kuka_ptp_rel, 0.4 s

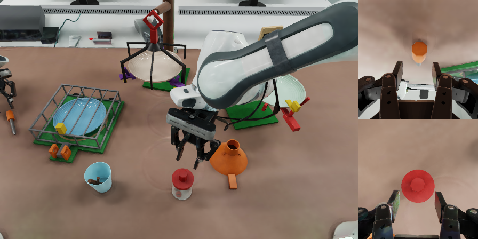R joints 24 7 34 -131 29 132 -111, 200 -42 156, -37 20 -90, 50 87 -1, 48. L joints 3 55 21 -73 -23 78 -1, 502 654 46, -64 -38 -67, 51 -86 0, 43. Camera -134 6 728, 65 -4 -76, -2 -100 3

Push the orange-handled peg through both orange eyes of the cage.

R: GRIP(47.6)
L: PTP_REL {A1 0.11, A2 0.59, A3 -0.47, A4 -0.74, A5 -0.07, A6 1.39, A7 -0.03}
L: GRIP(42.2)
